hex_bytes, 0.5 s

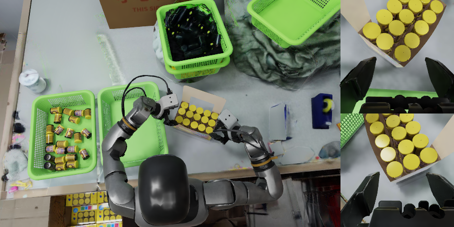R 172 895 283, -50 77 39, 70 10 71, 69. L 3 893 337, 64 77 5, 24 -14 -96, 69. Camera 1009, -1 93 36, 100 1 0

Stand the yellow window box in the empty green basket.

7597C28F77B78409302417767D195381A7AB834257
